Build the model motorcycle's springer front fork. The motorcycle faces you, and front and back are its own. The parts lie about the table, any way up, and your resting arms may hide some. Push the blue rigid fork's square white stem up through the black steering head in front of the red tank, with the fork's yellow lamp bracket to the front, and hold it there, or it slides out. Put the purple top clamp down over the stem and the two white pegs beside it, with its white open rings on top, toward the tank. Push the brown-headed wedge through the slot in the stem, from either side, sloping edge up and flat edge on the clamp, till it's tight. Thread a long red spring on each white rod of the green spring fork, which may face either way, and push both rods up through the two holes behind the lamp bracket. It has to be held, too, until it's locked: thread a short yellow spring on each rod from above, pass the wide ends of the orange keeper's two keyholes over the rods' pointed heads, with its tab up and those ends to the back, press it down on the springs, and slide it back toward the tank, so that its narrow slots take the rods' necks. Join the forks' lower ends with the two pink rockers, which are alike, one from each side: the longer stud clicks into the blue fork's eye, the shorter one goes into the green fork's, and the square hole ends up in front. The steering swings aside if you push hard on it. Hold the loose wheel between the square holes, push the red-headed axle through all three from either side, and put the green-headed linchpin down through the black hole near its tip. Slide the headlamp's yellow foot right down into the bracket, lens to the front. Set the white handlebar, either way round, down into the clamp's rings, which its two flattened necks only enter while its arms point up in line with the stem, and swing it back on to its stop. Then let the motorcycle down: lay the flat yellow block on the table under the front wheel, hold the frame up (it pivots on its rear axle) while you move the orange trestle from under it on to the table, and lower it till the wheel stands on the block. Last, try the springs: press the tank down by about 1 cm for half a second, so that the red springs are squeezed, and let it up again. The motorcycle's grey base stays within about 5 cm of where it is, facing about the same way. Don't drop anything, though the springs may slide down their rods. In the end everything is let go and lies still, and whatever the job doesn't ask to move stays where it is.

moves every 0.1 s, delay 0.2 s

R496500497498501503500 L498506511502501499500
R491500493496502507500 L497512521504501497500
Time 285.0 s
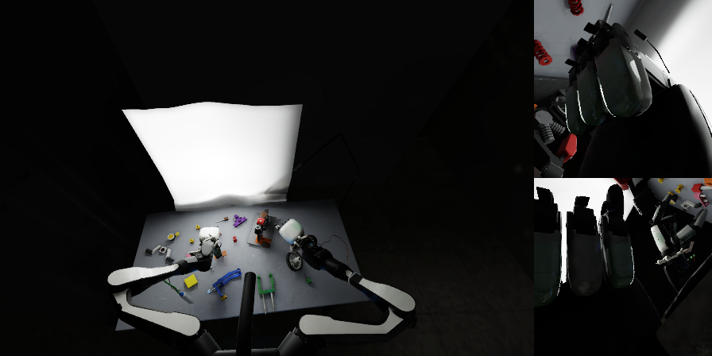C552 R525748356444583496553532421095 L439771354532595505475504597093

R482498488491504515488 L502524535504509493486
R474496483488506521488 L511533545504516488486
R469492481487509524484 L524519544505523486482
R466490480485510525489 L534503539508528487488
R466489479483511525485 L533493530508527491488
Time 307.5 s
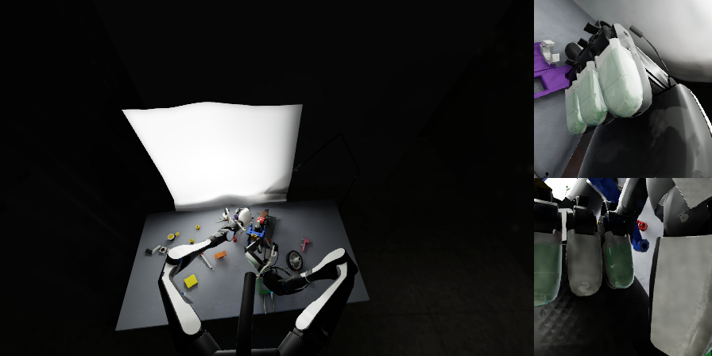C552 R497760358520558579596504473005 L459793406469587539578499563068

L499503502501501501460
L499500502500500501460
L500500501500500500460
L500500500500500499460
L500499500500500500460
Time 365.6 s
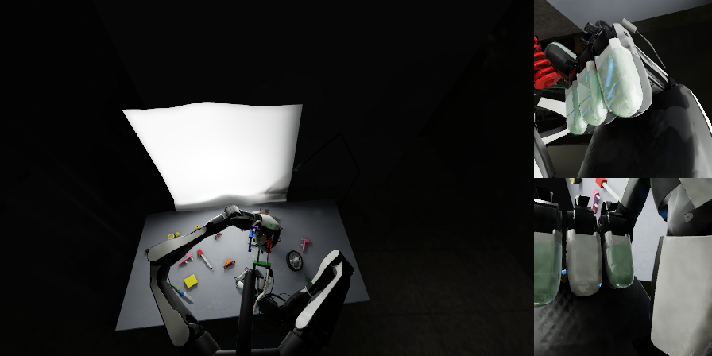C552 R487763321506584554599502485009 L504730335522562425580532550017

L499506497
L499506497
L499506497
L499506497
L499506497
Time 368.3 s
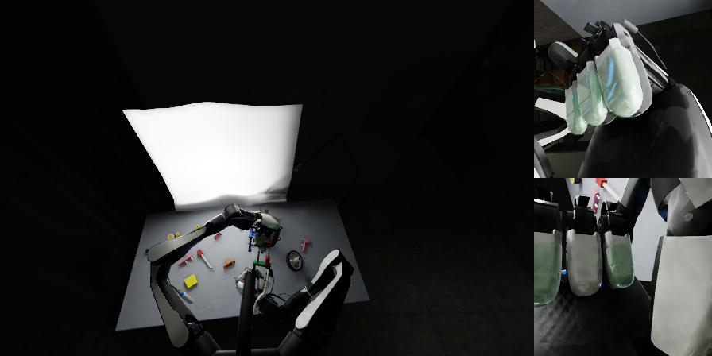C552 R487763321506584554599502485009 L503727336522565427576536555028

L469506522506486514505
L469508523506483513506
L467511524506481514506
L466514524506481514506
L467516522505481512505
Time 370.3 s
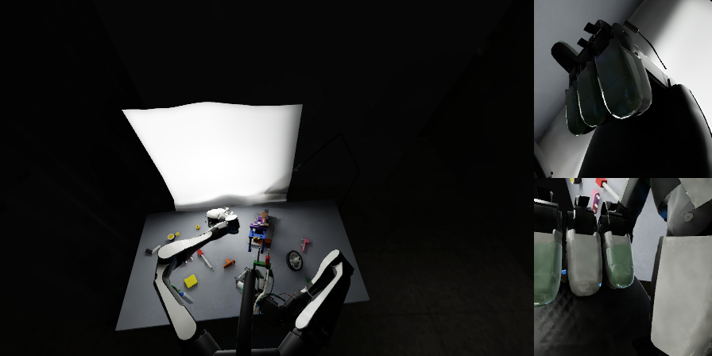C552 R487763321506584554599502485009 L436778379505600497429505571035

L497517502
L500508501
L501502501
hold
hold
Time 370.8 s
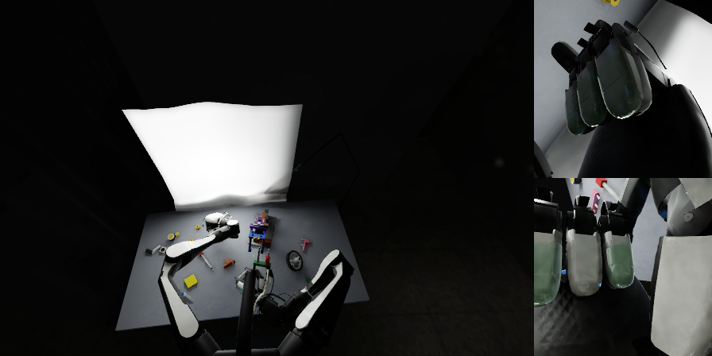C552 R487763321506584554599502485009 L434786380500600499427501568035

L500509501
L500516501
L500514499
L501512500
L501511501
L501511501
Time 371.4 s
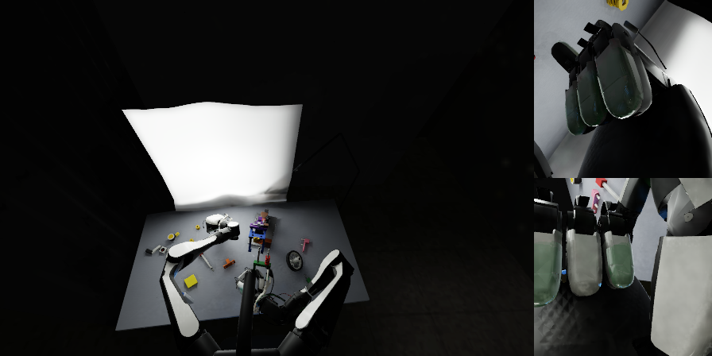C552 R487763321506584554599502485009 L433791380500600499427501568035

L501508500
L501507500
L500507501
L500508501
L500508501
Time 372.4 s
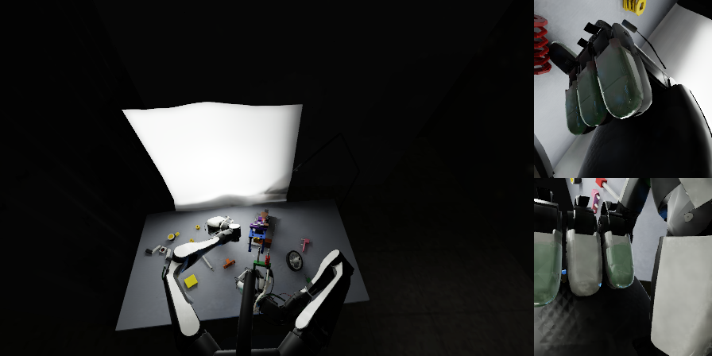C552 R487763321506584554599502485009 L434797380500600500426501568021

L499500500500500500486
L500500500500500500486
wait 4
L500489500
L500477501501499499490
L511458500502499492490
L520445499503499485490
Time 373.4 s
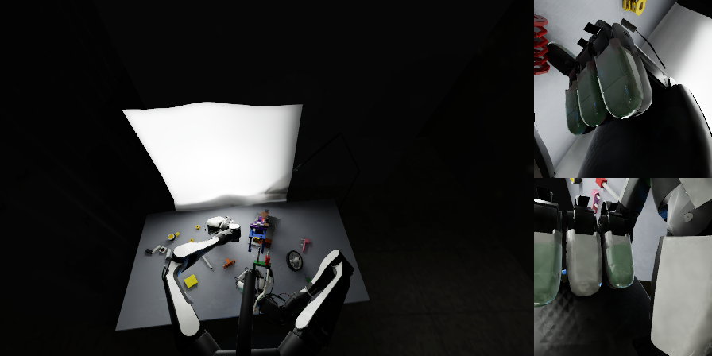C552 R487763321506584554599502485009 L434796380500600499427501568017

L528440495503500479490
L530440490503501477490
L532442483504503475490
L533444479504504474490
L533447475504505474490
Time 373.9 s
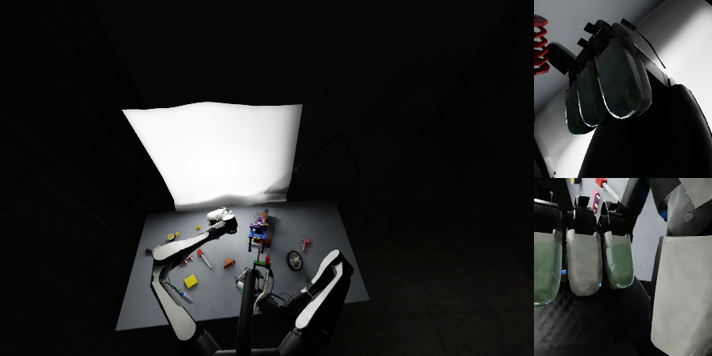C552 R487763321506584554599502485009 L447770378530595503430520569017

L534448473504506474490
L536451470504508473490
L538454469505509472490
L535461471505509474490
L531467474504508477490
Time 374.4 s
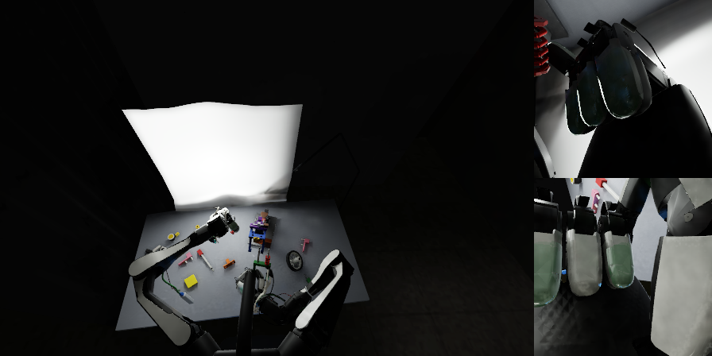C552 R487763321506584554599502485009 L466744365570571503453543577017

L528472478503507480490
L526474480503507481490
L527476480503507480490
L527477479503507479490
L525479478502507478490
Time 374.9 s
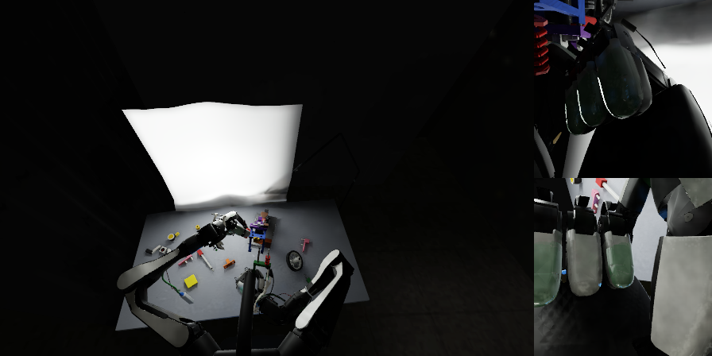C552 R487763321506584554599502485009 L482729354592540495483551584017

L523480478502507478490
L517487481502505482490
L512493482501504486490
L506502486501503492490
L502507490501501496490
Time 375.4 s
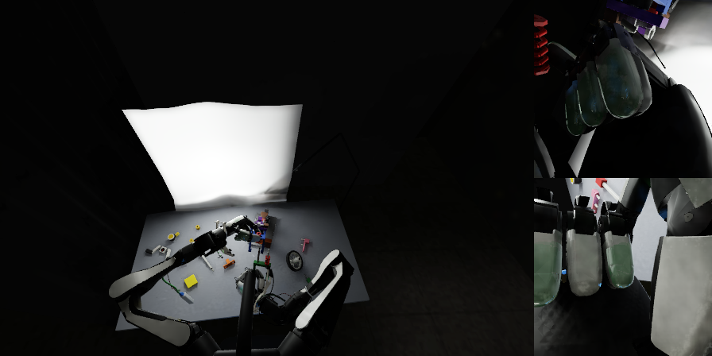C552 R487763321506584554599502485009 L494720344599505486510550586017

L500506494
L499503497
hold
hold
hold
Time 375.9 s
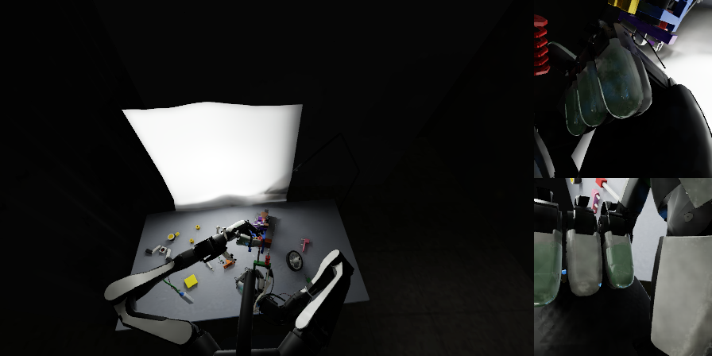C552 R487763321506584554599502485009 L495722341599500484514548586017

L501502498499500501490
L501504497
L502505496
L501505497
L500505497
L499504497
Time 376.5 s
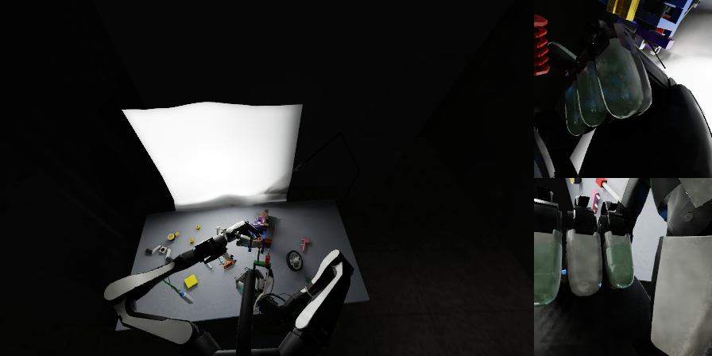C552 R487763321506584554599502485009 L495723340599501485513549586017

L499505497
L499505497
L499507496
L499504497
L499505497
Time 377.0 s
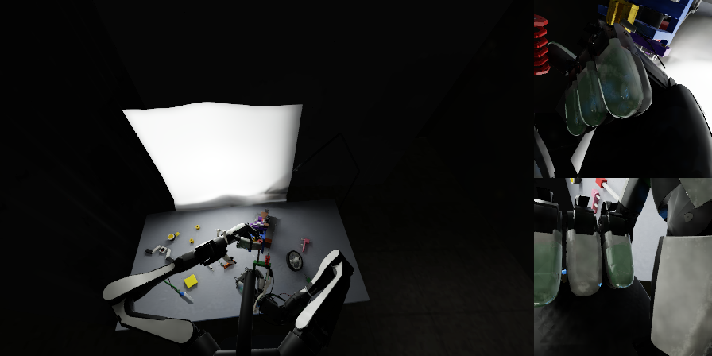C552 R487763321506584554599502485009 L495726339599501484513549586017

L500505497
L500504498
L500504497
L499505497
L499507496
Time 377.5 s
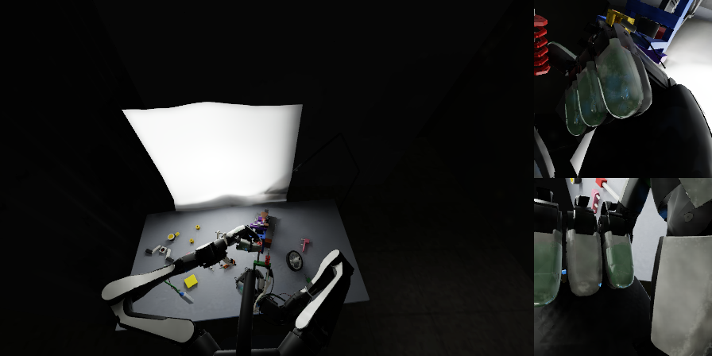C552 R487763321506584554599502485009 L494728338599501484513549586017

L499506496
L499506497
L499506497
L499505497
L499505497
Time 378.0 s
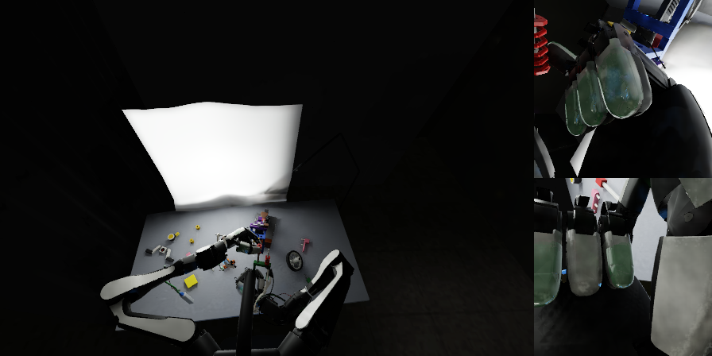C552 R487763321506584554599502485009 L494731336599501484513549586017

L499505497
L499506497
L499505497
L500505497
L500503498
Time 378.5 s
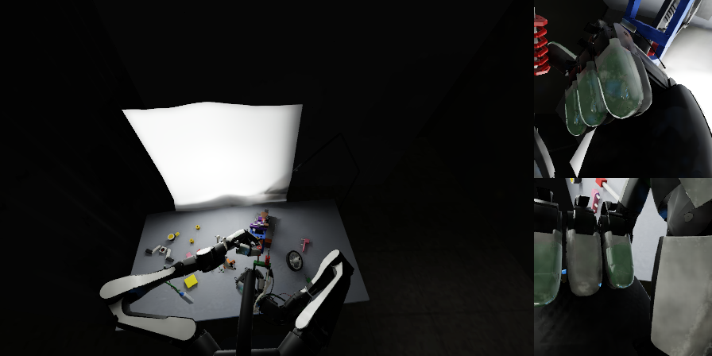C552 R487763321506584554599502485009 L494733335599500484513549586017

L500502499
hold
hold
L500501499500500501520
L500501500500500501520
L500500500500500500514
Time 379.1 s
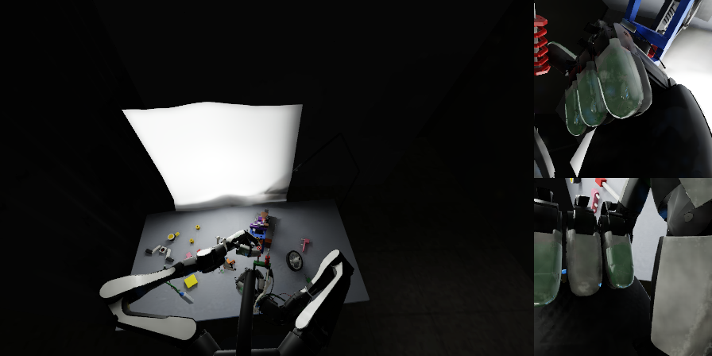C552 R487763321506584554599502485009 L494734334599501484513549586017

L500499500500500500510
L490500503500500500507
L481500506500499500506
L469501512501498501505
L461503515501497502505
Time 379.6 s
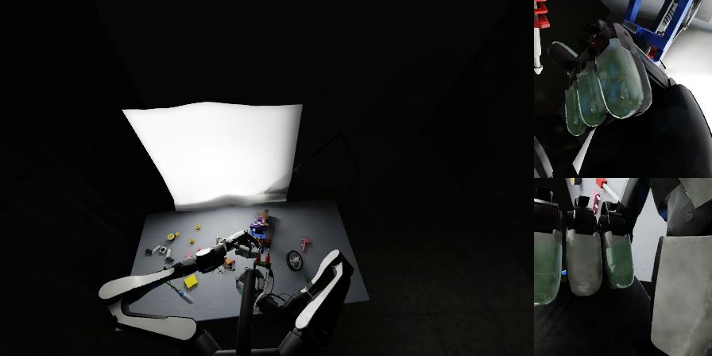C552 R488763321507584554599502484009 L492734334598501482515549586027

R501510499498499497495 L456512524503495508505
R502520498496498494495 L453521531505494514500
R488530506495495494495 L454529534506496518505
R475534515496491496495 L457533533506497520505
R476536527500495502495 L455535533505498523506
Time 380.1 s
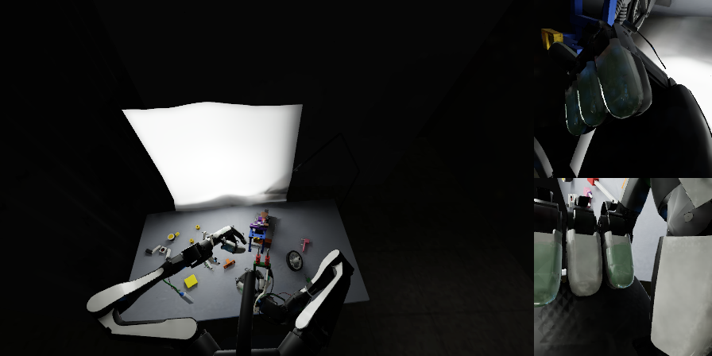C552 R487767321509586551599497486009 L474741343597519485506543590028

R485536536504501506495 L453537533505500526506
R491523539508503505495 L451535534504499526506
R493509537509502504495 L450535533504500527506
R495498526506501503495 L449532533503501527507
R498492517504501501495 L448530533503501527506
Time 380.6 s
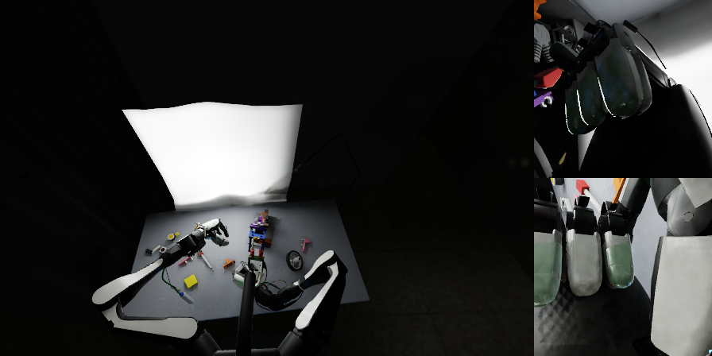C552 R480782335503585553599503490009 L450758358580559489488533594030

R500494508 L447526534503501527507
R501497504 L446524534503502528506
L447521536504502528506
L447519537504503529506
L454517535504504526505
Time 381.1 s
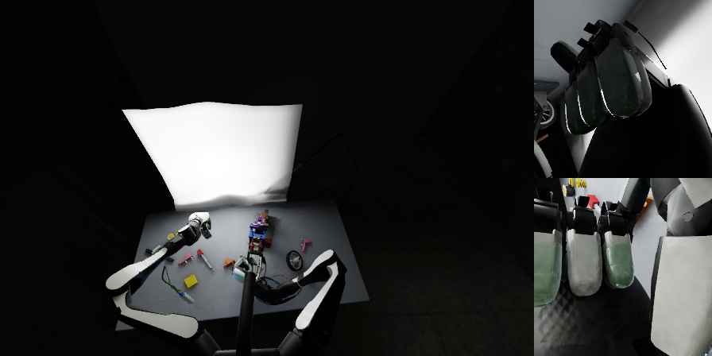C552 R479780340502582557599505489009 L424772374542590492479518596033

L461516533504504522505
L471519527504504518505
L479521522503504514505
L490520513501503509505
L497517507501502504500
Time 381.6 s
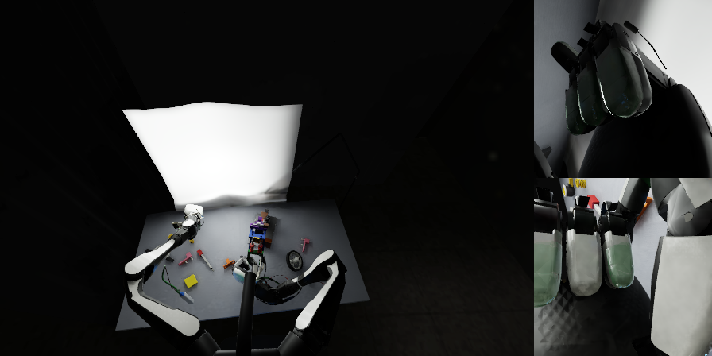C552 R479780340502582557599505489009 L403780389504600498481502598034

L500510503
L499504500
hold
hold
hold
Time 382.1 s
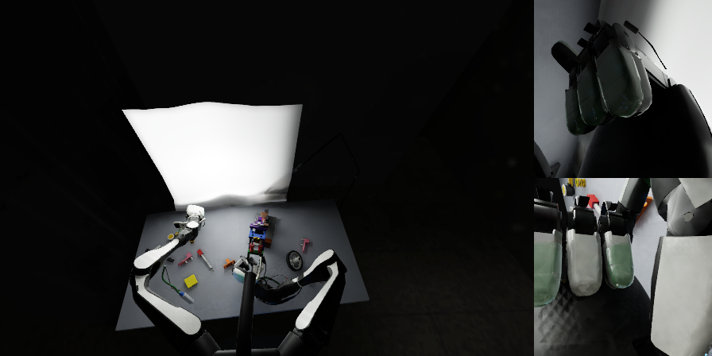C552 R479780340502582557599505489009 L401785392498600500483500599035

R500497500
R500494500501499500495
R500493501
R500494502
R500495503
R501494503
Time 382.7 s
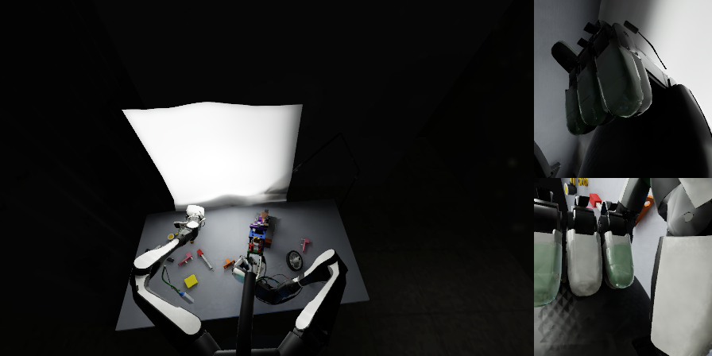C552 R479778340501582557599506490009 L401785392498600500483500599035

R501494503
R501496502
R500498501
hold
hold
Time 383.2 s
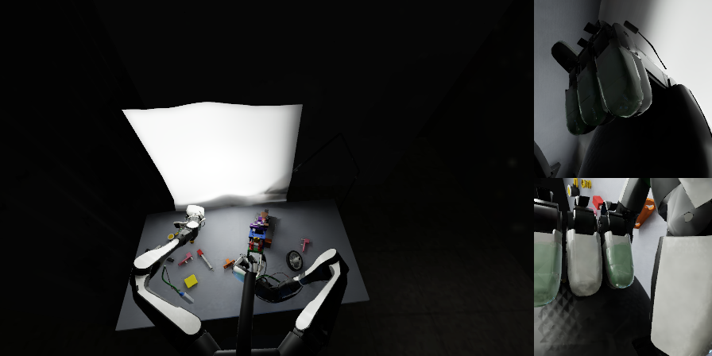C552 R479776341501582557599506490009 L401785392498600500483500599035

R501497501
R501495503
R501493504
R501493504
R501494503
R501494503
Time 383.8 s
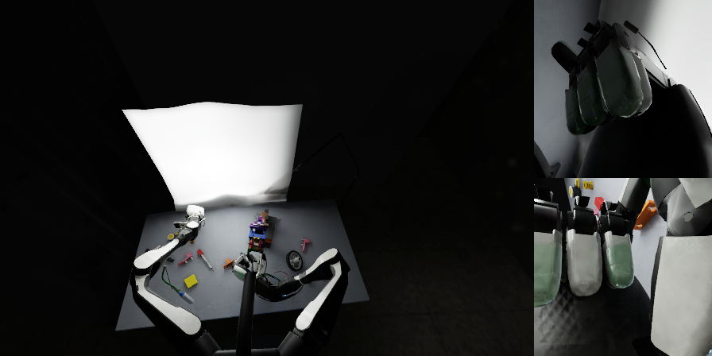C552 R479775342501582557599506490009 L401785392498600500483500599035

R501493504
R501494504
R501493504
R501493504
R501494503
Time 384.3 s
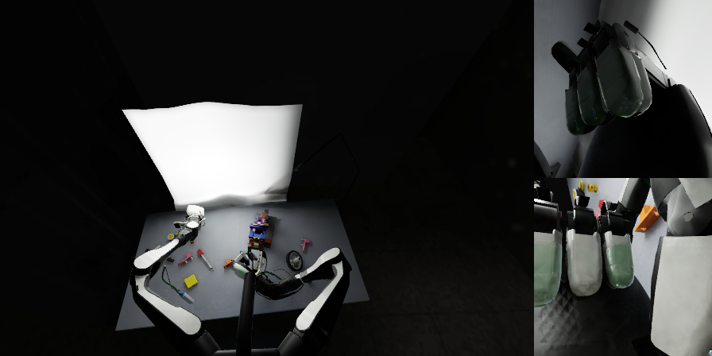C552 R479772344501582557599506490009 L401785392498600500483500599035

R501493504500500499495
R501493504
R501493503
R501496503
hold
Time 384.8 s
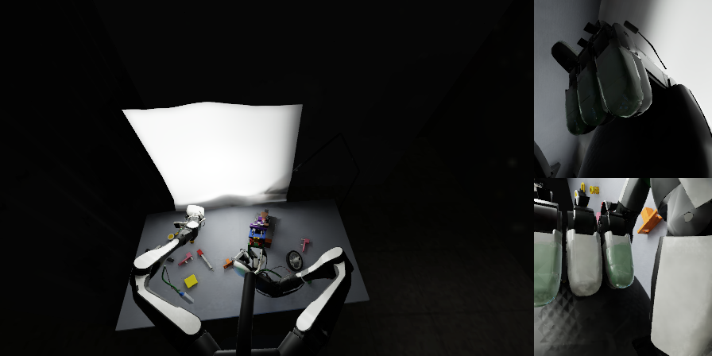C552 R480769345502582557599505490009 L401785392498600500483500599035

hold
hold
L500498502500496500500
L500497503501493500500
L501497503501488499500
L503499501501485499500
